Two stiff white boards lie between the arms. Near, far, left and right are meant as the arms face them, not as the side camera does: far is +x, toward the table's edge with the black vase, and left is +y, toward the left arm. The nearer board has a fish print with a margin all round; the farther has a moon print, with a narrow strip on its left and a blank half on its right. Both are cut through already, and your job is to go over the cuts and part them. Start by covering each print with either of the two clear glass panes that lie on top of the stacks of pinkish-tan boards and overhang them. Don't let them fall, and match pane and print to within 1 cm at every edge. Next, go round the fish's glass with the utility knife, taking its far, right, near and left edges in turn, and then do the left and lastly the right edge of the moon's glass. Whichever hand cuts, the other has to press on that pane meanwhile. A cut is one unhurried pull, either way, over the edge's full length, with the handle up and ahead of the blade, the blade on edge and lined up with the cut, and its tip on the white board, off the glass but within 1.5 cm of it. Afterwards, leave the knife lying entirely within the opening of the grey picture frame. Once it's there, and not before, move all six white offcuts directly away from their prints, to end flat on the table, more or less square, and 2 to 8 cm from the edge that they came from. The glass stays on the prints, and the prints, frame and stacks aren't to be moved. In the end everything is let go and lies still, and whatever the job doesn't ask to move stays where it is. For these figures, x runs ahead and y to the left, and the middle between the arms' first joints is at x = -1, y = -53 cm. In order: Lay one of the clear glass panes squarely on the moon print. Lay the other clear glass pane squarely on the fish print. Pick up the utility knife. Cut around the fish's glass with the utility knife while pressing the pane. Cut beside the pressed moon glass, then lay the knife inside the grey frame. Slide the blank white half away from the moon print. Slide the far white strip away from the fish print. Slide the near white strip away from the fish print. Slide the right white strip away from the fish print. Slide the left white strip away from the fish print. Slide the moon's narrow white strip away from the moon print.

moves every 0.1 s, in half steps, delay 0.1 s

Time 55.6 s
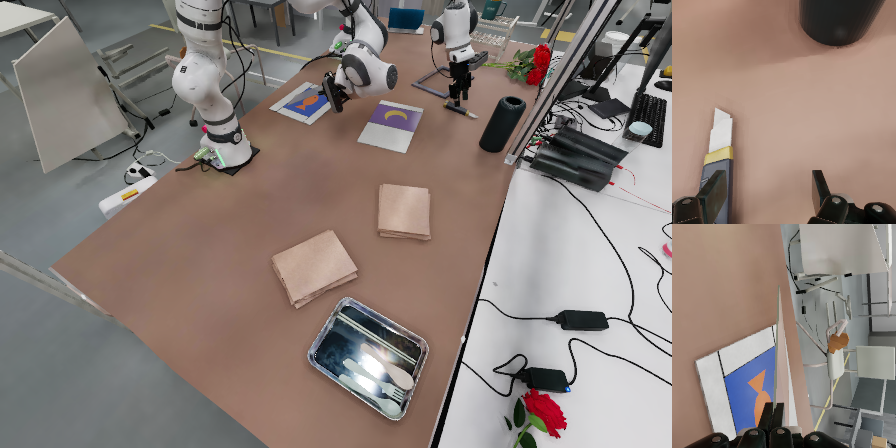C553 R483650529437544564470410532003e441537479 L639673543530591472431500427065e570560651

R418536638525586511496
R431540613522572506496
R449544588520560502496
R480542554514540498496
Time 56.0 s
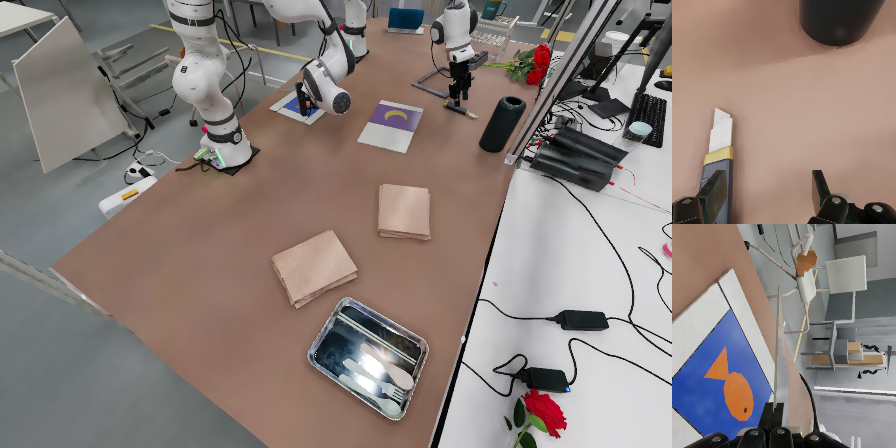C553 R468658548464532587491405531003e434533481 L639673543530591472431500427065e570560651

R509540535511526495496
R530532524508516492496
R542526521508512492496
R542516521508510494496
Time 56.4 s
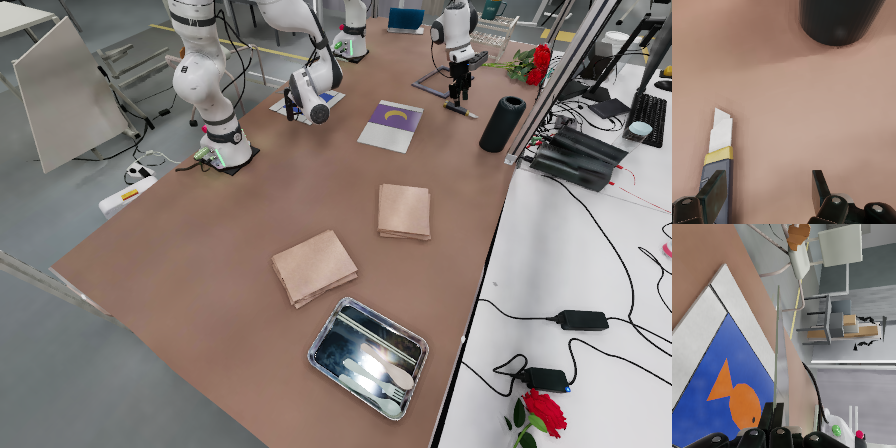C553 R462665551473530591496405530003e435533482 L639673543530591472431500427065e570560651

R543508523510508493496
R545502522509508492496
R547498523509508492496
R547498523509508492496
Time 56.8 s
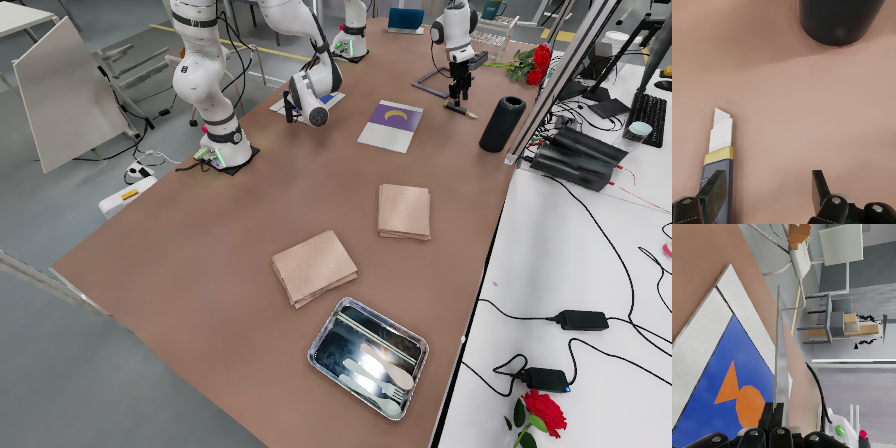C553 R462667551473530591496405530003e437534482 L639673543530591472431500427065e570560651

R546496521509508492496
R537498519508506494496
R522500516505504498496
R509500511
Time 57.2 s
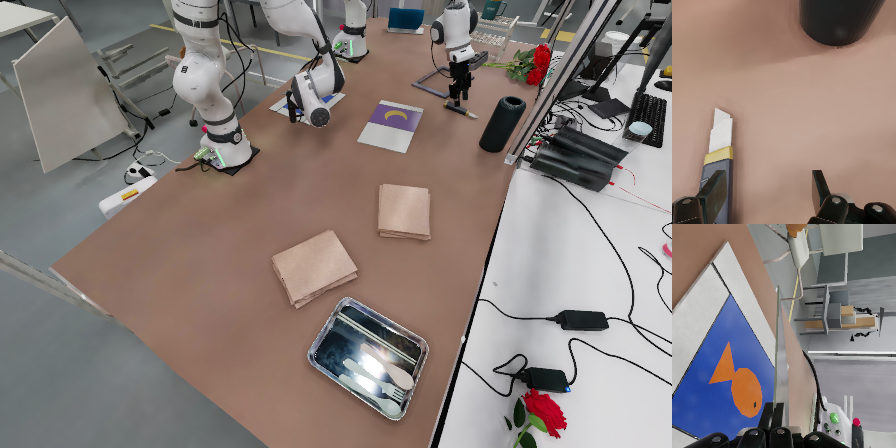C553 R467666553477529593494404528003e438535482 L639673543530591472431500427065e570560651

R502498505
R498496501
R499494498
R498494496
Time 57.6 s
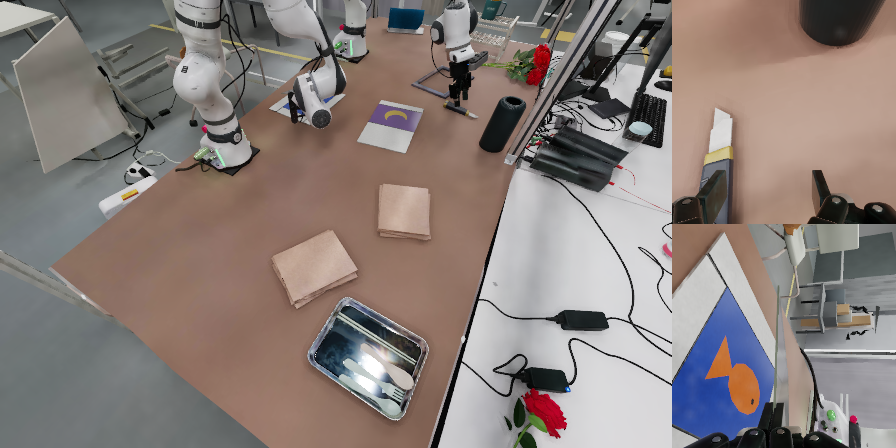C553 R468667554478527594494404527003e440536482 L639673543530591472431500427065e570560651

R498494496
R498494496
R498494496
R498494496
R498494496
R498494496
R498494496
R498494496
R498496496
R498496496
R497498497
R497498497
